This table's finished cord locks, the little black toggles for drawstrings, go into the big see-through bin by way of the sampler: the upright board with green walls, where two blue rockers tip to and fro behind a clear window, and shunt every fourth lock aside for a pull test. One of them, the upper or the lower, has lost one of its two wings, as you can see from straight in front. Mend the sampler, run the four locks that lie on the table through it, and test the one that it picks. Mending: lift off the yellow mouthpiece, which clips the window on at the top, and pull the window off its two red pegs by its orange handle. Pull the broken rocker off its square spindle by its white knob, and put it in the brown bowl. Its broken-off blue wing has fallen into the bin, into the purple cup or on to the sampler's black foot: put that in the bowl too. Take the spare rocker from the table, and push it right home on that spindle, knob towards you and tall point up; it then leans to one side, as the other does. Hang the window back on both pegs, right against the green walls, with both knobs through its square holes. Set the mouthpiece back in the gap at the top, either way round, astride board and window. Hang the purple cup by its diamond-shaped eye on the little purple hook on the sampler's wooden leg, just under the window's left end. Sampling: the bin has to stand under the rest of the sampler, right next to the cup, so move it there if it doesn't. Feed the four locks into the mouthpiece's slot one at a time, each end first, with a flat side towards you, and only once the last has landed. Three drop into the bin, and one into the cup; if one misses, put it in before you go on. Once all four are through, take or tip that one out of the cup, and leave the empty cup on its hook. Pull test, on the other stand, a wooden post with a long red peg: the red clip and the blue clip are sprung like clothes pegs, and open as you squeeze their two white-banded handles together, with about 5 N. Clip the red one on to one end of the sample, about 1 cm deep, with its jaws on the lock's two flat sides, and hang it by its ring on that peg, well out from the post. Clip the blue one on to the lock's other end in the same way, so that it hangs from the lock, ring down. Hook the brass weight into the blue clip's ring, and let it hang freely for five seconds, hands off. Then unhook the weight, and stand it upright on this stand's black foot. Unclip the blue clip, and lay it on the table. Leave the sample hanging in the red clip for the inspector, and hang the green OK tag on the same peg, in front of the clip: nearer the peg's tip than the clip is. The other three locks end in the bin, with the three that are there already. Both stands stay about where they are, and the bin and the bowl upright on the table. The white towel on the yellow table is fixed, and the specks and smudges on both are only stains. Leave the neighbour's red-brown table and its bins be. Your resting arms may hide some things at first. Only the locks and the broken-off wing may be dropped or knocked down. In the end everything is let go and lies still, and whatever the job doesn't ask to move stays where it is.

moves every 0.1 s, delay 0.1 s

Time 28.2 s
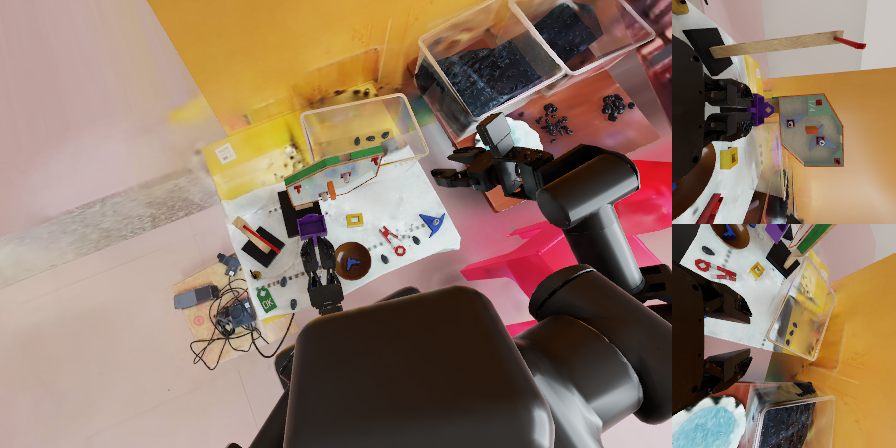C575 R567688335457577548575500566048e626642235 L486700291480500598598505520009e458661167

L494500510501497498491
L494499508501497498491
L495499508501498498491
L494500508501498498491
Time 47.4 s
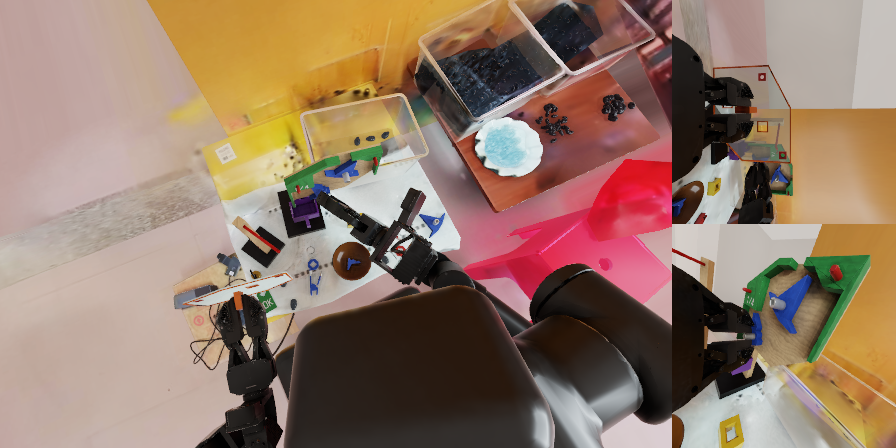C575 R492680311429528565545588512013e605654217 L451666252475500597597500525012e416621146

R500500500500500500488
R502500494
R503500488
R505499480
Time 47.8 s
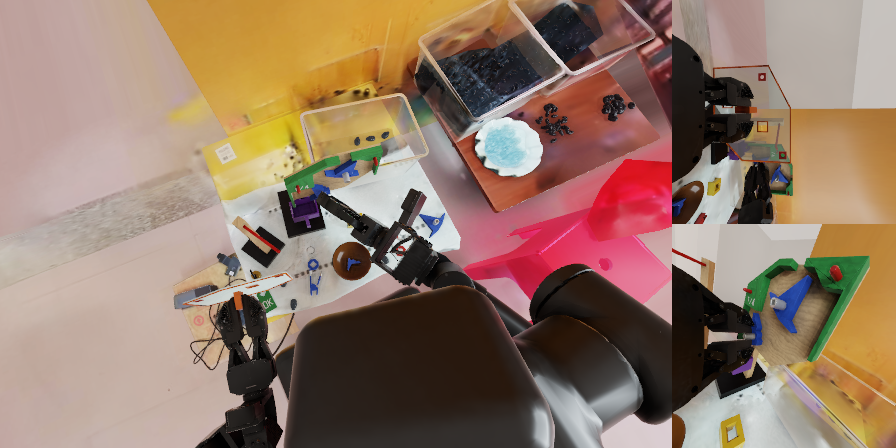C575 R492680310429527565545588512013e606653216 L451666252475500597597500525012e416621146

R506499476e515488491
R509502471497500501490e519485489
R512504467494500501490
R514508471488500500490
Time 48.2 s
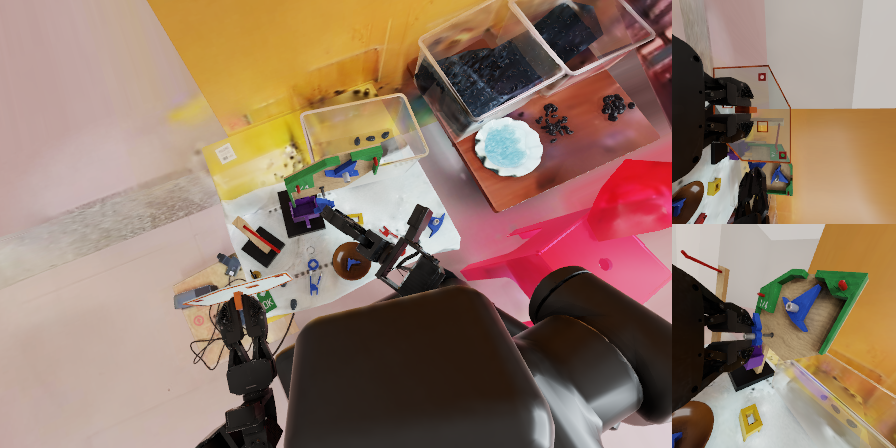C575 R495681302429528565545589511013e611650212 L451666252475500597597500525012e416621146

R515511478483500501490
R516511484482500501490
R517511485482501500490
R516510486482501500490
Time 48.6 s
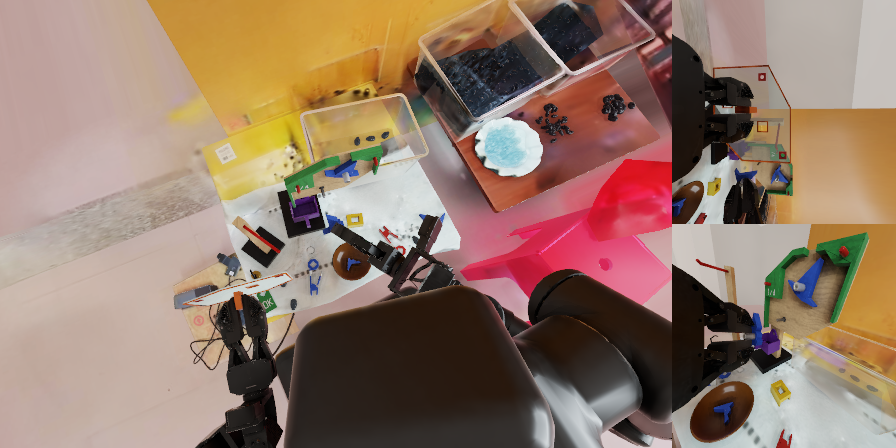C575 R501686291429543556543589487013e617643209 L451666252475500597597500525012e416621146

R515510486482500501490
R514511487483500501490
R513511487483501500490
R512510487482501500490
